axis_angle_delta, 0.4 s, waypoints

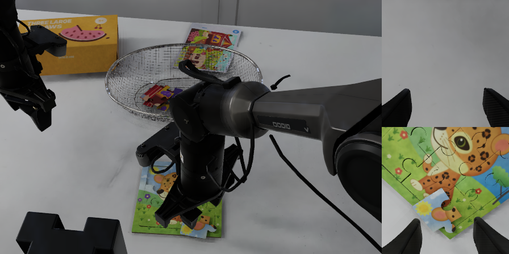R 230 -37 45, 0 0 -100, 82 -58 0, 49. L 344 271 100, -1 0 -100, -53 -84 1, 69. Camera -116 -72 616, 67 10 -74, 14 -99 0

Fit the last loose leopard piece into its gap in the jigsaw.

right position: -0.5 -0.2 -0.5; rotation: 0.00 -0.01 1.00 30.0; gripper: 5.0
left position: 0.0 0.0 0.0; gripper: 7.0
